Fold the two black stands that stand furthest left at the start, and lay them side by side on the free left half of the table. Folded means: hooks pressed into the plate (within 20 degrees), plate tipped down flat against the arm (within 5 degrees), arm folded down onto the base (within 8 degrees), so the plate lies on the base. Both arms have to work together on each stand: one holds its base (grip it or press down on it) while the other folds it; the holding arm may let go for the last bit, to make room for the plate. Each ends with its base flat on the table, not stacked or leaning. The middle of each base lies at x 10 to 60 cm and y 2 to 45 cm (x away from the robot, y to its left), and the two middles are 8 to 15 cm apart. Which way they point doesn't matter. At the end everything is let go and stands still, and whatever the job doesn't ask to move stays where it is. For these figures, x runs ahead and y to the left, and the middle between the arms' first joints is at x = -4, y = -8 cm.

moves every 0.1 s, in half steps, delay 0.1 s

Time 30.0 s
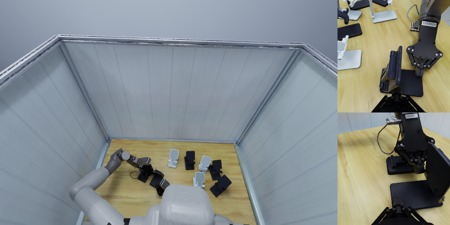C547 R483791343426549546553500585000e599751267 L480783359575561476470499405000e399705309

R503506500 L483448542
R503506500 L496456534
R503506500 L516460526e504476515
R503506500 L535452520e508472520
R503506500 L539446521
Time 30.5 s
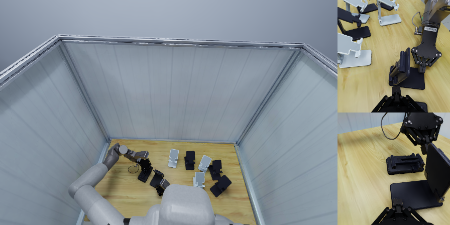C547 R483791343426549546553500585000e599751267 L479773366576561476471499404000e399702311

R503506500 L548462498
R501506498 L557474475
R503506500 L548482468
R503506500 L519502467
R501506498 L500522466
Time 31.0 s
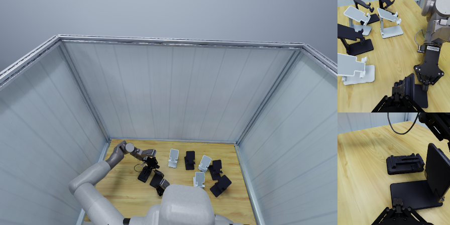C547 R483791343426549546553500585000e599751267 L490766363576561477470500404000e399699312

R503506500 L485536452
R503506500 L478542445
R501506498 L477550449
R503506500 L481556454
R505498496 L488546469
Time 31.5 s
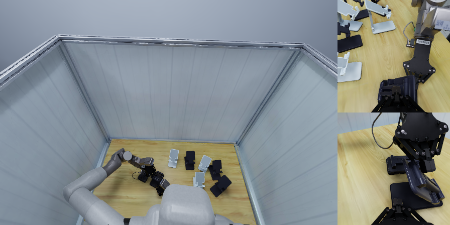C547 R483791343426549546553500585000e600751266 L486776353576561477470501405000e395700306

R509492494 L492534480
R531486481 L494526488
R550480467 L495528489
R543480474 L496522492
R523454485 L497520493
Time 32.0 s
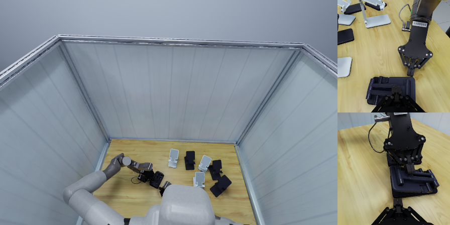C547 R491791338427552546553500585000e605748264 L485782350576561477470500405000e395702305

R514426490 L497524493
R505436496 L499518494
R503438500 L498514496
R503430500 L498514499
R499432502e497500493 L498514499
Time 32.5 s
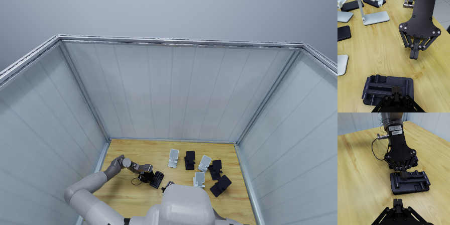C547 R495778335428552545553500585000e610746261 L485786349576561476470500405000e396703305

R496458502e495502494 L498510499
R494480501 L498510499
R496486502 L496496499
R496486502 L490482500
R496486502 L489472502
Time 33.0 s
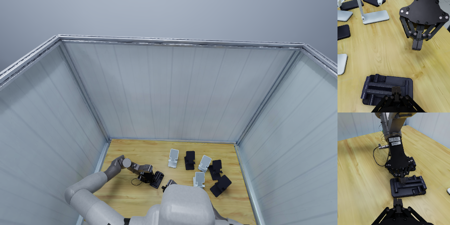C547 R495775335428552546553500585000e610746261 L484786349576561476470500405000e396703305

R495486504 L493468507
R496488502 L494472505
R497492500 L495478504
R499496502 L496482502
L498484503
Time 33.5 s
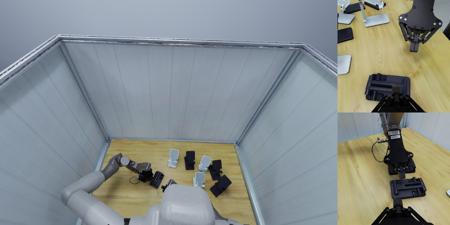C547 R494773335427550546553500585000e610746261 L482780349575561476470500405000e394701303

L498484503
L496484502
L496486502
L498492503
L500496503
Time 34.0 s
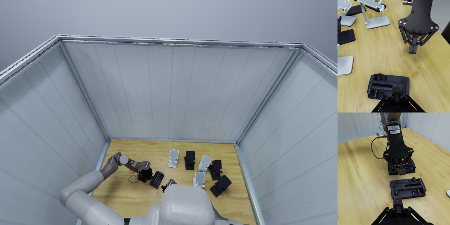C547 R494773336427550546553500585000e610746261 L481777350575561476470500405000e393699302

hold
hold
R500480500500500500540 L493468503500500500540
R500460500500500500540 L488438503500500500540
R499446502500500500540 L484422508503500500540
R499446502500500500540 L484422508503500500540
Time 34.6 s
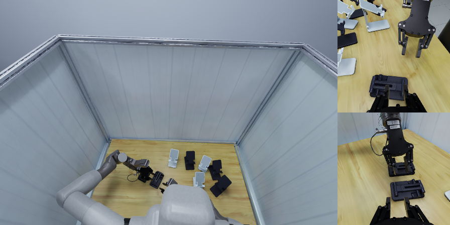C547 R494768335427551546553500585035e610746261 L480769350575561476470499405036e392697301

R499464502502500501529 L490454507502498501528
R499486502502500501515 L497484505502500501515
hold
hold
hold
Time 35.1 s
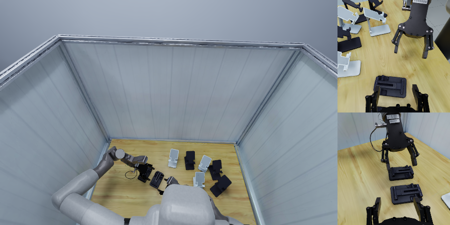C547 R494763336427550546553500585069e609746263 L478761351575562476470500405070e390694298

hold
hold
hold
hold
hold
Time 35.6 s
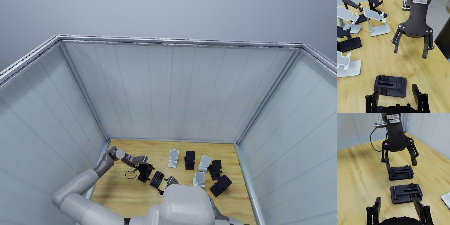C547 R494763336427551546553500585069e609746263 L478762351575562476470500405070e390694298

hold
hold
hold
hold
hold
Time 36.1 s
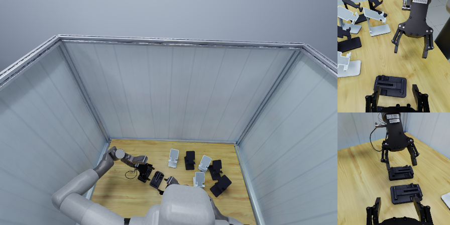C547 R494763336427551546553500585069e609746263 L478762351575562476470500405070e390694298

done
